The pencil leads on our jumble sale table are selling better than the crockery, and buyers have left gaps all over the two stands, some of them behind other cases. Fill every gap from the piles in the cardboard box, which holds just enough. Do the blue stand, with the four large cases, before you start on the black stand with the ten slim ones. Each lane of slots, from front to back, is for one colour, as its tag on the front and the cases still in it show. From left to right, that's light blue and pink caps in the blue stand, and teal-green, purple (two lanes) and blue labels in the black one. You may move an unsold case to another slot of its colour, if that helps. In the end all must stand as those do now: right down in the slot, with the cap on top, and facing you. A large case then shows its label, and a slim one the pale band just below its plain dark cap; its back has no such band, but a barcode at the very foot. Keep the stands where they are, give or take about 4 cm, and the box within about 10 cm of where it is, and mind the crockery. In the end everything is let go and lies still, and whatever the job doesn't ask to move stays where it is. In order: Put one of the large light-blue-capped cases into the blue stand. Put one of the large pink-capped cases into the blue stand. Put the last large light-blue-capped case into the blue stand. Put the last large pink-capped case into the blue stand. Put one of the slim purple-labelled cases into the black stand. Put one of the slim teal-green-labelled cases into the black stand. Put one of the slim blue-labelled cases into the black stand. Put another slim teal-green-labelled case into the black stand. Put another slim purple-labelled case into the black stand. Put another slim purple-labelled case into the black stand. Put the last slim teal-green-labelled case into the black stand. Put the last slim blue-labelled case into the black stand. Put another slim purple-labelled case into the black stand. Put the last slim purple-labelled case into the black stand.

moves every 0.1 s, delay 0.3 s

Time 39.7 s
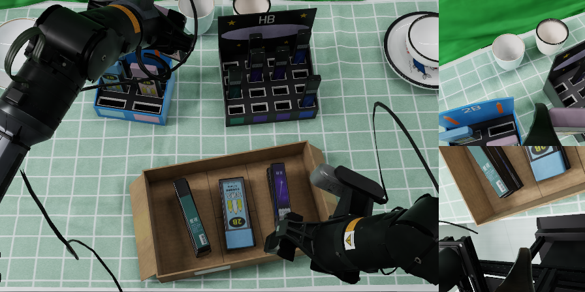C566 R525670287454589506586546479070 L481644362523567571594505466045

R517500527516492489506 L477527520497488500490
R514500525514493490500 L482528514498491500490
R516501526514493489500 L489533510499494500490
R516502527513493488500 L494535506500497500490
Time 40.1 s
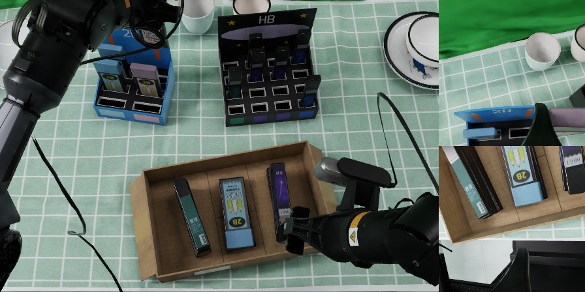C566 R531671292464592515592538491074 L473648371511571570598502482045

R515502526512493488500 L497533504
R514502523511493489506 L497529503
R512501521509494491506 L497522502
R510501518508495493500 L497517502
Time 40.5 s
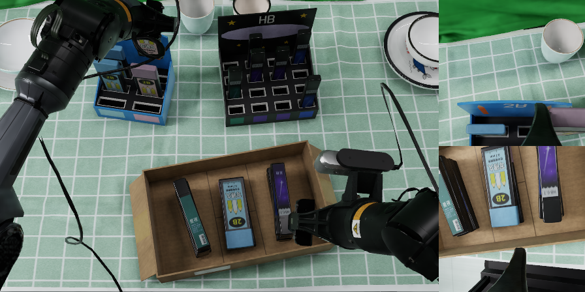C566 R536672298474594523596526502076 L470661373508573568599501488045

R508501516507495494500 L497512501
R506500514506496495500 L497509501
R505500512505497496500 L497506501
R504500511505498497500 L497504501
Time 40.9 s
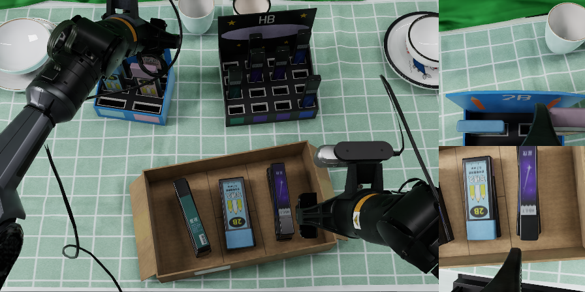C566 R539673302481594527598517510081 L470670373508573568599501488045

R504500510505498497500 L498504501
R504500510505498497500 L498505501
R504500510504497497500 L498506501
R503500509504498497500 L498506501
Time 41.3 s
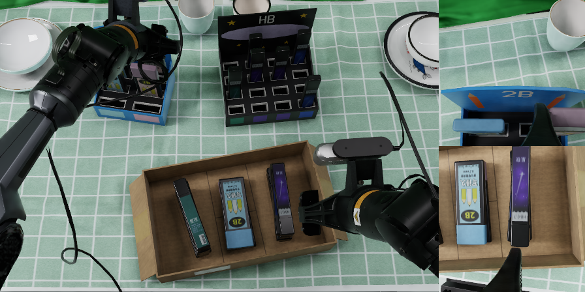C566 R540673304484594529598513513081 L470673373508572569599501488045

R502500508503498498500 L498504501
R501499508503499499500 L497502501
R501499507503499500500 L498500501
R501499507503499500500 L498500501
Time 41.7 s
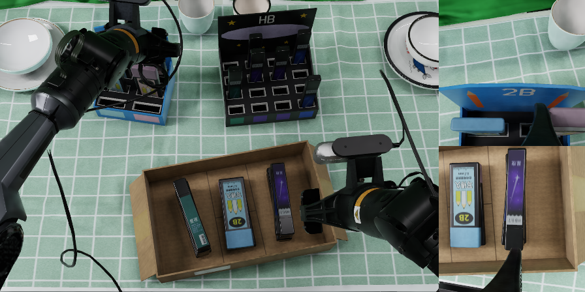C566 R541674305486594530598510514081 L470675374507572569599501488045

R500498506503499500500 L498500501
R500499505 L498500501
R500500503 L498500500
R501500502
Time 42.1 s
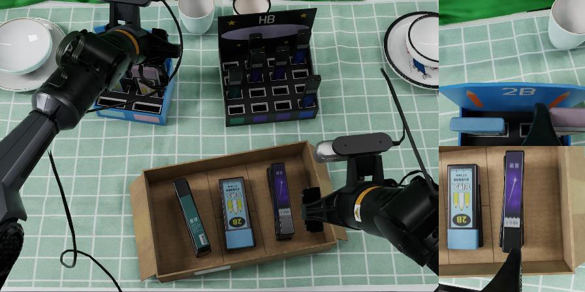C566 R542674306486594531598510515081 L470675374507572569599501488045

hold
hold
hold
hold
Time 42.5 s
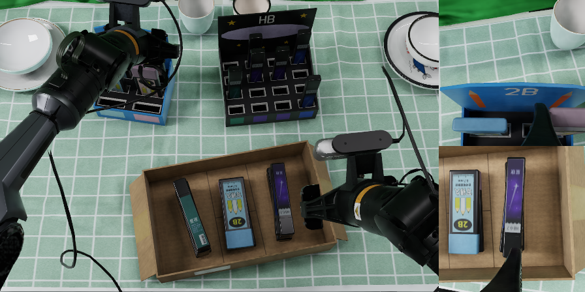C566 R541673307486593533598510516081 L469675374507572569599502488045

L499501501
L498502501
L498505501
L498508501
L499507500
L499507501
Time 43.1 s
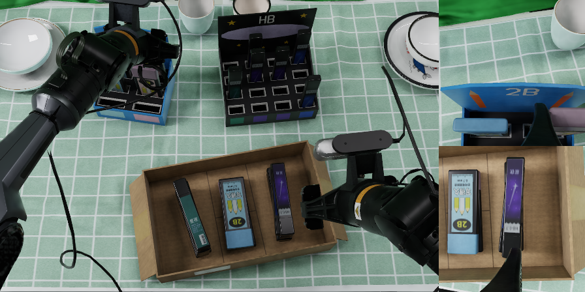C566 R542673307486594533598509516081 L469676374507572570599502488045

L499508501
L499508501
L500509501
L500509501
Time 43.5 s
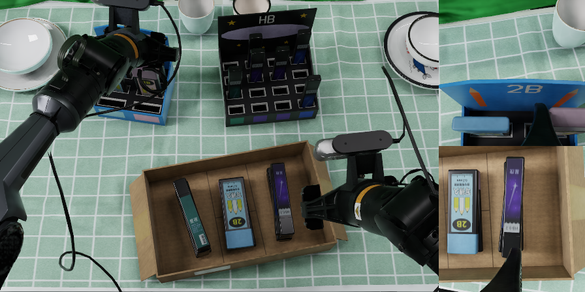C566 R542673307486594532598509516081 L469678374507571570599502488045

L500508501
L500509500
L500509500
L500508500
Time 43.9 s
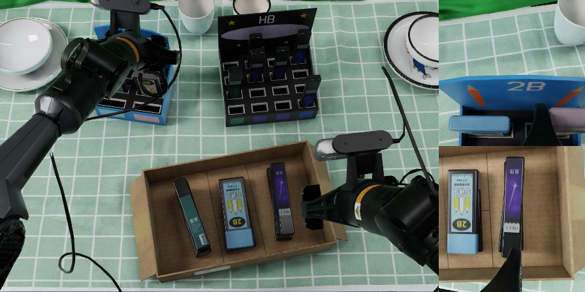C566 R542673307486594532598509516081 L469680374507571570599502488045

L500509501
L500509501
L500508500
L500509500
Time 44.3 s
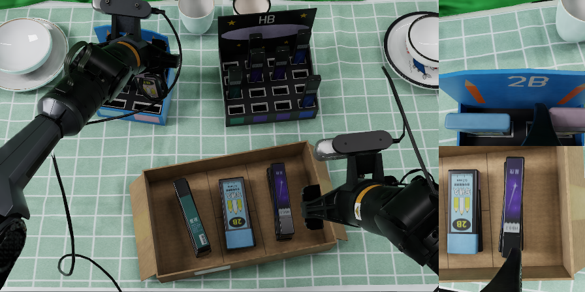C566 R542673307486594532598509516081 L469682374507571570599502488045

L500509500
L500508501
L500509501
L500509500
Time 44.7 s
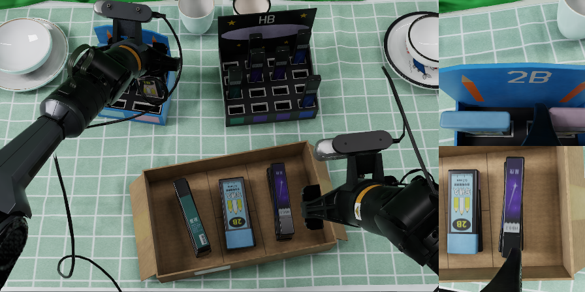C566 R542673307486594532598509516081 L469685374507571570599502488045

L500509500
L500506500
L500503500
hold
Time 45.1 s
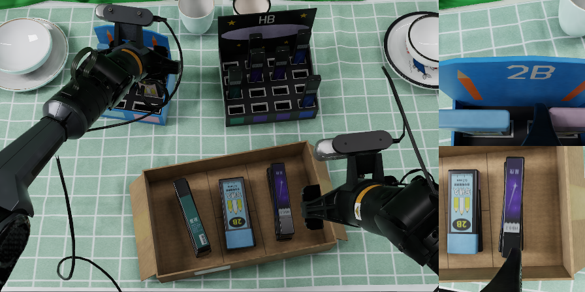C566 R542673307486594532598509516081 L469687374507571570599502488045

hold
hold
R493500502 L500501500500500500514
R487500504498500501500 L500501500500500500510
R474501507496500501500 L500497498500500500509
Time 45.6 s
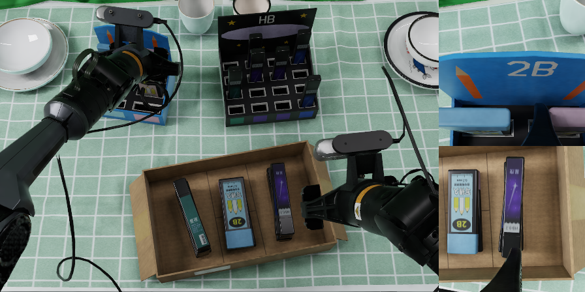C566 R542673307486594532598509516081 L469688374507571570599502489045

R462500509494500502500 L499493496
R461501507493500503500 L499491495
R459504505493501503500 L496481491
R458506502492501502500 L493472486
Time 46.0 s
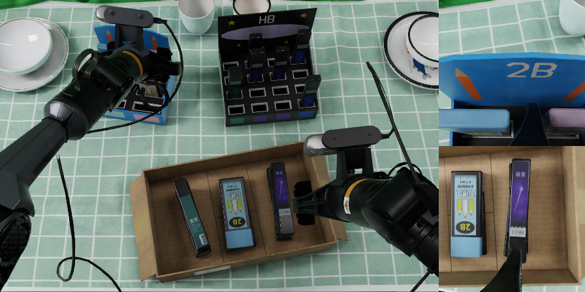C566 R538674309487594530598509516081 L469688374507571570599502488055

R455508501492501502500 L491466483
R467505500493501501500 L493473487
R469506498494501501500 L491473483498499499500
R468508496494501501500 L488470478497500497500
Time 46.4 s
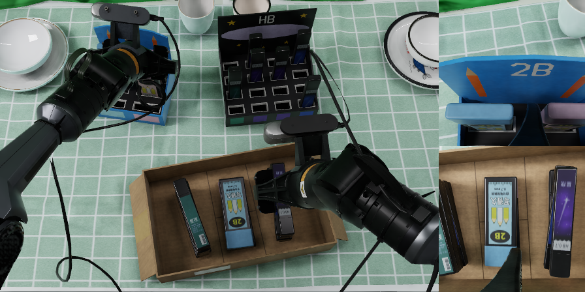C566 R525677312486596523598511515081 L468683372507571570599502488055

R464510496493500501500 L485464473497500497500
R473507496494500501500 L489473479497500497500
R481504495496501501500 L491480474497502497510
R485502494497501501500 L491482467496504496510
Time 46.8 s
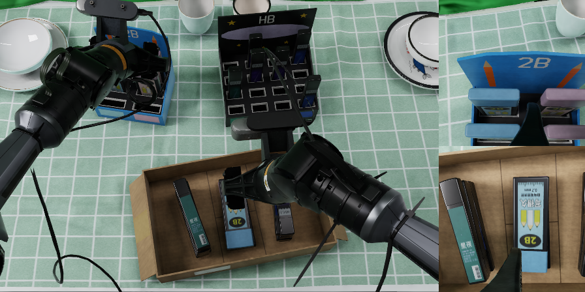C566 R514680312486597518598512514081 L465674367508572569599500489055

R486502494497501501500 L491480462496505495505
R489501495 L494485469497504496500
R492500495 L496492471497504496514
R495498496 L497497472498504496514
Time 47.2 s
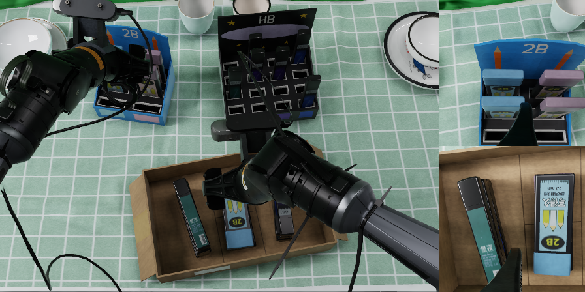C566 R509682312486598514598512513081 L462666359512573568599496487064

R496497496 L497499473498504496508
R496497496 L498498476498504497500
R496498496 L499497481499503497500
R497499496 L500498483499503498500
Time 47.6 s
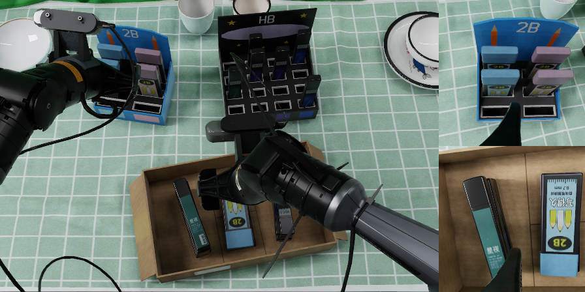C566 R507683312486598513598512513081 L460663350517573566598492484078

R498499497 L500499488
L500499489499502498500
L500500489
L500500487499502498500
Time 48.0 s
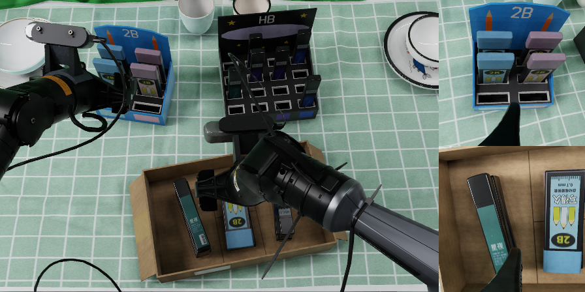C566 R506683311485598513598513513081 L459662345521573565598489481078

L500500487500502498500
L501499489
L501498493
L501497497
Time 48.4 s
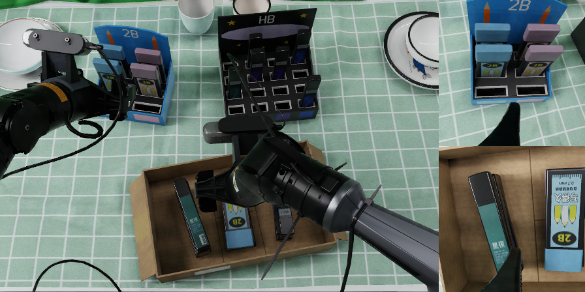C566 R506683311485598512598513513081 L459663342522573565597488480078

L502497498
L502497498
L502497498
L501497498
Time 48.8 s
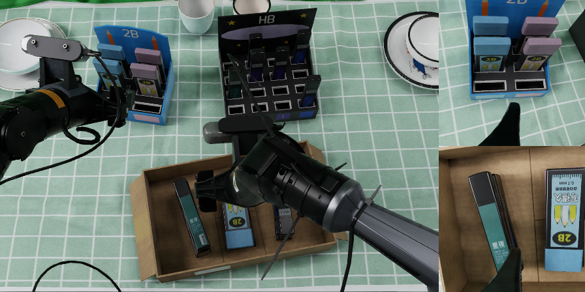C566 R506683311485598512598513513081 L459663341523573564597487480078

L501498499
hold
hold
hold
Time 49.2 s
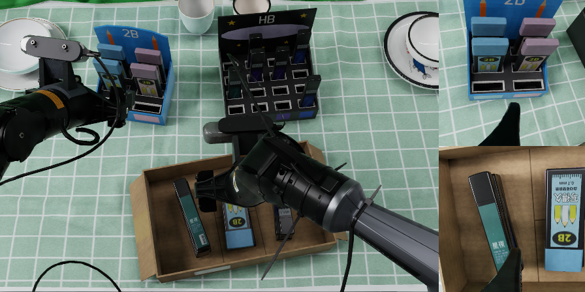C566 R506683311485598512598513513081 L459662340524572565597487479078

R500506503498500498494
R499513505497500496494
R499526509494499493485
R499536512492499491488
R501535512492499492494
